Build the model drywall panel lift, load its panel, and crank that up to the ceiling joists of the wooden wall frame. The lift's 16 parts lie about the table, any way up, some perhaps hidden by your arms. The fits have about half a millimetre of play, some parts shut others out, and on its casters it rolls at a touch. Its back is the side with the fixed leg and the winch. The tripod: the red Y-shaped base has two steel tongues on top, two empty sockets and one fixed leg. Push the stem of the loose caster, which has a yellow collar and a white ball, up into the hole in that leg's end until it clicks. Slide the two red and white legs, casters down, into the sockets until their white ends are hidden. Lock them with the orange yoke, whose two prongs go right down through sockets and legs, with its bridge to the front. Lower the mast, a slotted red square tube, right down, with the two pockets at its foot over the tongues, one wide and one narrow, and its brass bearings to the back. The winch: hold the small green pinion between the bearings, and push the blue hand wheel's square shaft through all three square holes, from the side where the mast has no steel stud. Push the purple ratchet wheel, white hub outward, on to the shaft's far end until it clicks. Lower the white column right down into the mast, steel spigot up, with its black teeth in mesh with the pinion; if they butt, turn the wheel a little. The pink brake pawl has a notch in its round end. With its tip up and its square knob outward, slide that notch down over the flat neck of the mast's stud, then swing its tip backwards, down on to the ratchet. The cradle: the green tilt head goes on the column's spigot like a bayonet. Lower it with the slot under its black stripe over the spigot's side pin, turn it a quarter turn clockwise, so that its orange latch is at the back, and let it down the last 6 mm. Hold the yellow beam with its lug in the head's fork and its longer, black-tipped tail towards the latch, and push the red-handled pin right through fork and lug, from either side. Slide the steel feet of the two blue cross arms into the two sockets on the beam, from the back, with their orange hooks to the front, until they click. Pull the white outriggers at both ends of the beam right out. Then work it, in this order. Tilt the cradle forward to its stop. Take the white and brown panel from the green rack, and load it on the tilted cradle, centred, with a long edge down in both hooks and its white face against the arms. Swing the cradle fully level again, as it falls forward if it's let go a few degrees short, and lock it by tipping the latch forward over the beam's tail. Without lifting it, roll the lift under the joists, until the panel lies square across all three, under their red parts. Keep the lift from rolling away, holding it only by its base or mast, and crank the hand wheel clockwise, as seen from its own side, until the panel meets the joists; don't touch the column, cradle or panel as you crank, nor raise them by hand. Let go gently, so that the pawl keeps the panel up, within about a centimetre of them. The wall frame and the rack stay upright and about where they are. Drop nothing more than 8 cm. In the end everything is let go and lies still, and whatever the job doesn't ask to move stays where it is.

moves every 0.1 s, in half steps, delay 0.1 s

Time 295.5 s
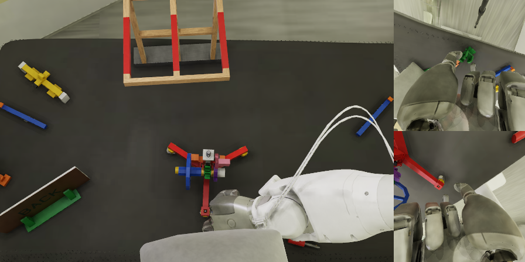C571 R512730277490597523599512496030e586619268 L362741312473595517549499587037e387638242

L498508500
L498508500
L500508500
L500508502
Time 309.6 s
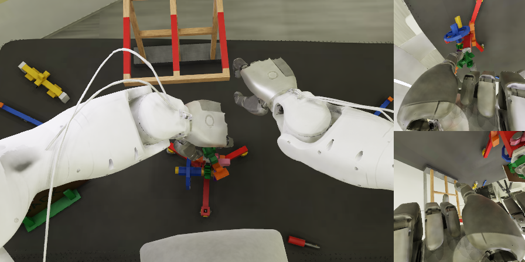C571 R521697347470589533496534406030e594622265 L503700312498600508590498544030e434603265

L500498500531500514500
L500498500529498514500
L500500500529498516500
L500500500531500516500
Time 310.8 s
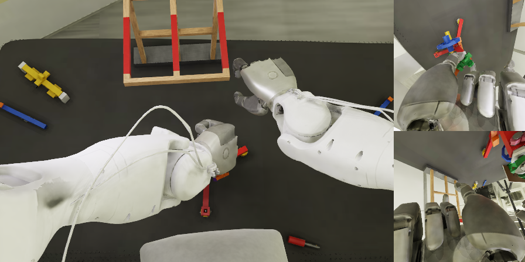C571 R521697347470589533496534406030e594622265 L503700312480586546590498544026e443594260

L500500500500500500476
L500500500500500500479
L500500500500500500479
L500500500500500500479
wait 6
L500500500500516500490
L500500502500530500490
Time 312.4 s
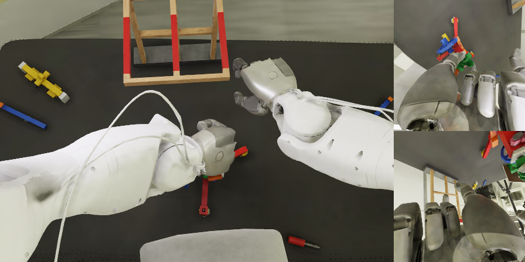C571 R521697347470589533496534406030e594622265 L503700312493586550598498517024e440595260

L502500500500532498490
L502500500500532498490
L500500500500518500490
hold
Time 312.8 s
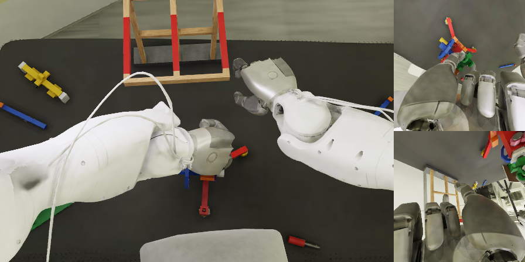C571 R521697347470589533496534406030e594622265 L503700312505587550600498495024e437598262

hold
hold
L500504500
L500506500
L500506500
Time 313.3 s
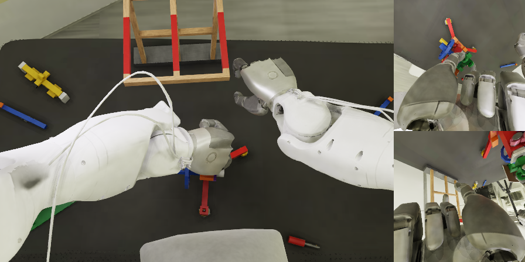C571 R521697347470589533496534406030e594622265 L503700312505587550600498494024e437598262

L500506500
L500506500
L500506500
L500504500
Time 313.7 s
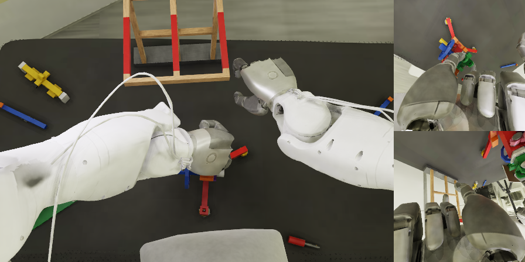C571 R521697347470589533496534406030e594622265 L503701312505586550600498494024e437598263

L500500500
hold
L500498500
hold
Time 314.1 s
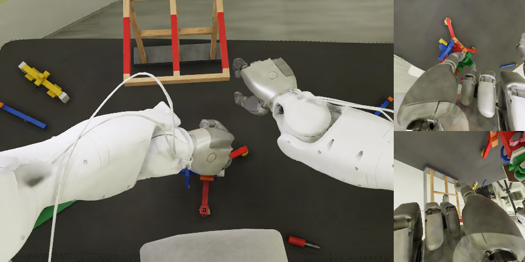C571 R521697347470589533496534406030e594622265 L503701312505586550600498494024e437598263

hold
hold
L500500500500500500518
L500500500500500500518
L500500500500500500514
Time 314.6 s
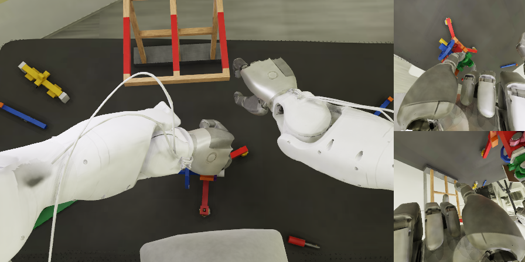C571 R521697347470589533496534406030e594622265 L503701312505587550600498494029e437598263

hold
hold
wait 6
L500486492
L499472484
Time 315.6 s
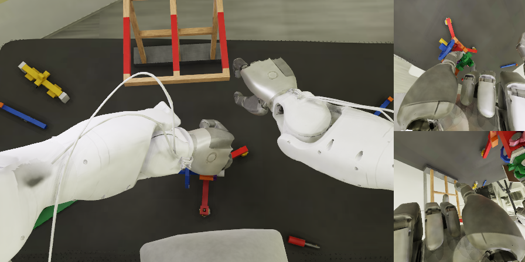C571 R521697347470589533496534406030e594622265 L503701312505587550600498494035e437598262

L497466480
L497464478
L499478490
L500494498e486504499
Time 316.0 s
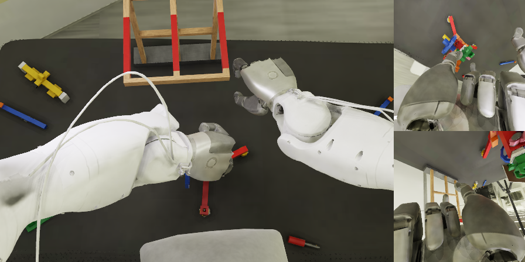C571 R521697347470589533496534406030e594622265 L503694308505587550600498494035e435594257

Le488508503
hold
hold
hold
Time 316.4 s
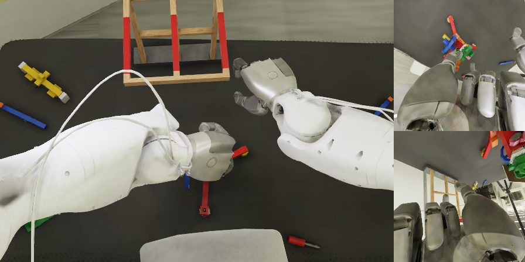C571 R521697347470589533496534406030e594622265 L503693308505587550600498494035e431594256

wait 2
L458482497496492494500
L416462495493484490500
L404470502493478486500
L403486508493476482500e387540453
L407510518495472478500e388562463
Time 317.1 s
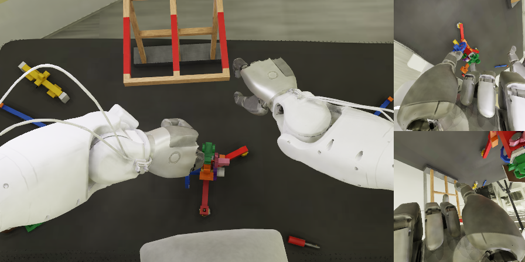C571 R521697347470589533496534406030e594622265 L486688308506588546599490507035e418595248

L410530529497468476500
L418546537499468480500
L423556545501468482500
L429562548499470484500e461564508
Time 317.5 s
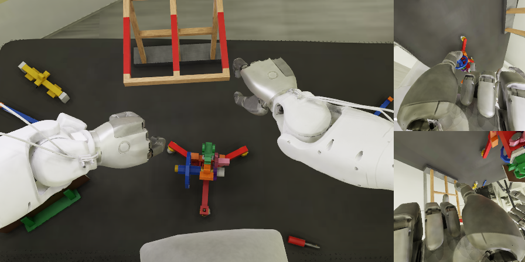C571 R521697347470589533496534406030e594622265 L467696315510588547592474529035e401608244

L435564552499472488500e473560516
L436562558500474496500
L438560560500476500500
L440556564502480508495
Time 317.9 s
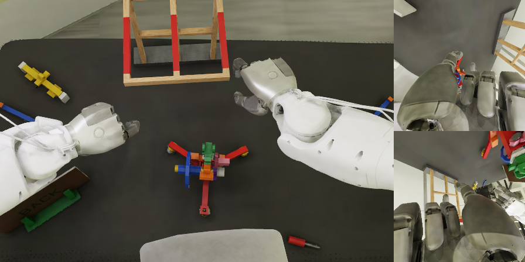C571 R521697347470589533496534406030e594622265 L452709327505587549582469548035e397618249

L440554566501484516495
L438546568500486526500
L434540570500486532500
L430540566502484534500
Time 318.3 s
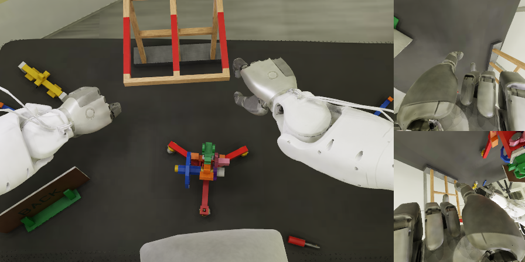C571 R521697347470589533496534406030e594622265 L438720342486586549579480557033e403623259

L428544560504482534500
L427548552506478530500
L423554545506474526500
L424560537507472520500
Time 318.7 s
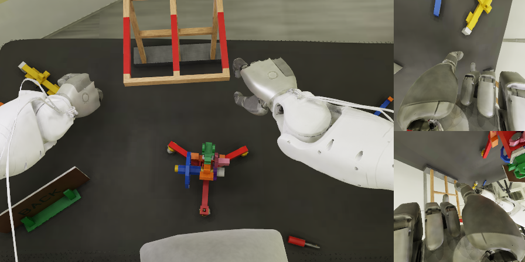C571 R521697347470589533496534406030e594622265 L423728354461578548574495567033e411628267

L424562533509470517500
L457538515506482508500
L494510502
hold
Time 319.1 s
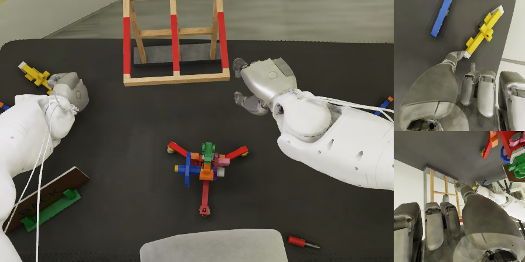C571 R521697347470589533496534406030e594622265 L409739360443570543560500580033e415640272

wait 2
L494506504
L490510507
L492512506
L494510506
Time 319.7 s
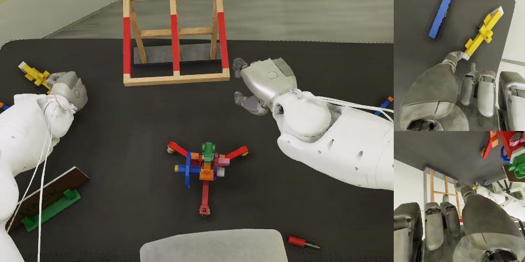C571 R521697347470589533496534406030e594622265 L408741361443570543560500580033e416641273

L494510506
L494508504
L496508504
L496508504
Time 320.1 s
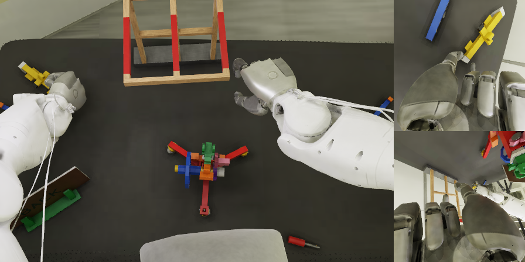C571 R521697347470589533496534406030e594622265 L406743362443570543560500580033e416644273

L496508504
L496506504
L498504502
L496506502
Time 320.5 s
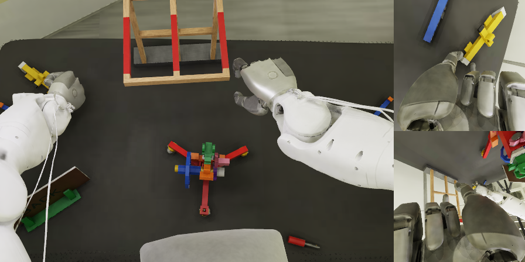C571 R521697347470589533496534406030e594622265 L406744363443570543560500580033e417646274

L496506504
L498504502
L498504502
L496506504
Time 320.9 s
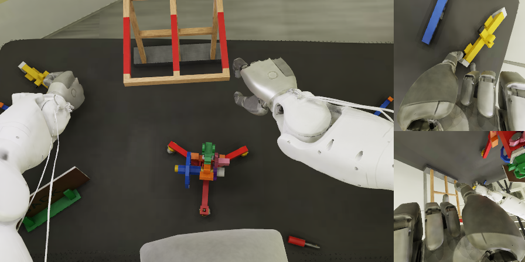C571 R521697347470589533496534406030e594622265 L405745364443570543560500580033e417647274

L496506504
L498506502
L498506502
L498504502
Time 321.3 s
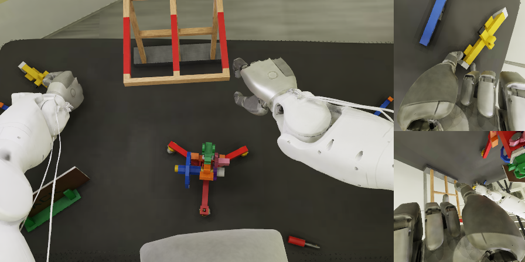C571 R521697347470589533496534406030e594622265 L404746364443570543560500580033e418649274

L500502500498500500482
L500500500498500500482
hold
hold
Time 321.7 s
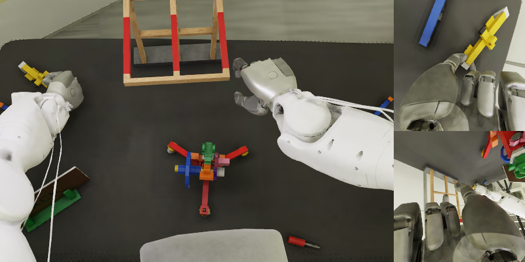C571 R521697347470589533496534406030e594622265 L404746364443571542560500580015e418650274

hold
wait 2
L500500500500500500486
L500500500500500500486
L500500500500500500489
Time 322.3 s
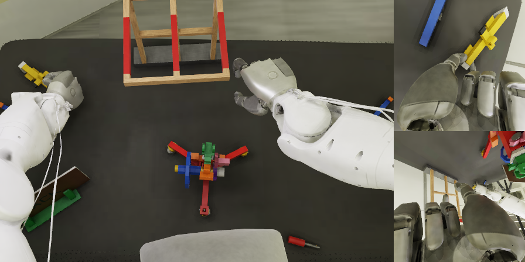C571 R521697347470589533496534406030e594622265 L404746364443571542560500580014e418649274

L500500500500500500489
L500500500500500500489
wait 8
R504498494502498500500 L502474498500498496490
R511496491504496498500 L504448496499496490490
R521492479506492496500 L506440492495492480490
R532486468510488495500 L513444485494488472490
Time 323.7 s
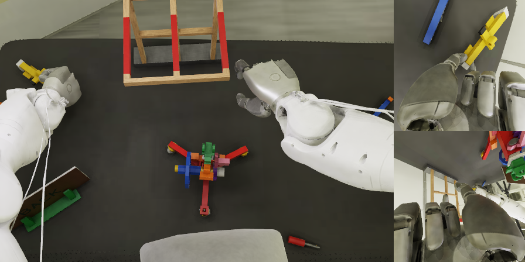C571 R522697345470589535499536407030e596621263 L405740364447575540558498581014e415644272

R539480458512484493500 L519442477490482463490
R539476450512480493500 L524444471487480457490
R531472452510482493500 L530444466485482455490
R519472453508484493500e527474456 L536442460483482455490
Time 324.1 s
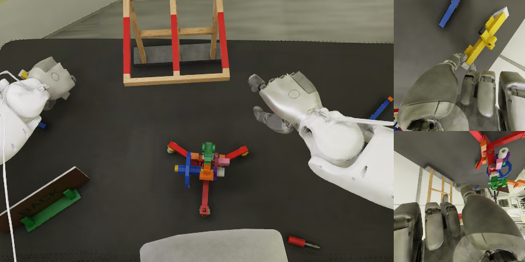C571 R530692335470587538513543411030e604618254 L410728358467591527545490589014e406635265

R503474458506484494500e514476467 L543442457483484455490
R488472461504484494500 L547442453483484455490
R472476464504486492500 L549442451481486455490
R462480470504486492500 L551444451481486455490
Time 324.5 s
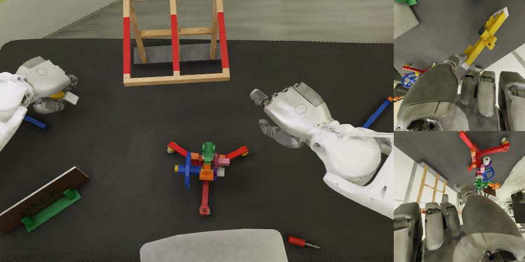C571 R530687327470587538524546415030e608613247 L418717349494599513531490594014e398630257

R449486477504484492500 L551448455481486453490
R439490482504482492500 L549450459481488453490
R432498490507482490500 L542456466483490453490
R426504496509482489500 L538460474483490453490
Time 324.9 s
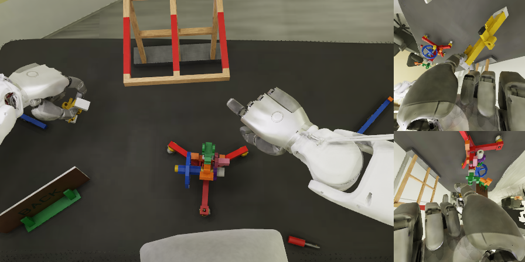C571 R517684321471588538539548421030e602609250 L431704338534594498518496598014e392630247

R424510499511480489500 L533466480483492453490
R426514501513478489500 L529470486485492453490
R428518502515476489500 L525476491485492453490
R428518502517476489500 L522478493485496451490
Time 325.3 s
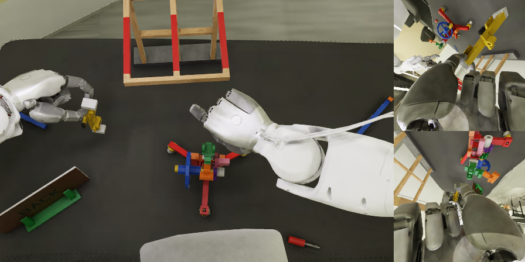C571 R501686321472586542555550433030e590608259 L438697334566575490511503599014e389634245

R430516496515478491500 L522482493483498451490e500538508
R432516492514478493500 L524484493483498451490e494558500
R437514488512478495500 L525486489483498451490
R439510482510480497500e465516520 L525486485481500453490
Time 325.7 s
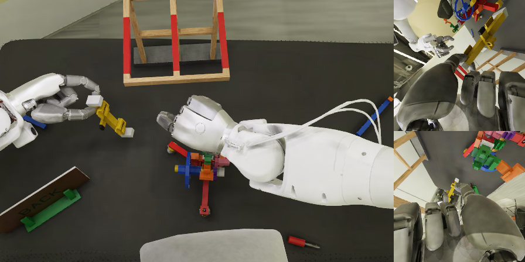C571 R487689321470583547568553449030e578609265 L444692333589543484512511599014e389643246

R439504474510482501500e471514516 L529486480481502453490
R444500469508484502500 L536486474481502451490
R444496463508484502500 L540486468481502451490
R442494460506484504500 L544484467481502453490
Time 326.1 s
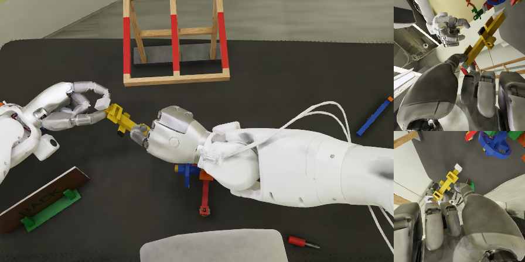C571 R475689316464580548573556461030e572611268 L450688329598510480517519597014e388656243

R467496476502492502500 L525492479487502475490
R494500494e506508504 L504500494496500496490
Re510510505
hold
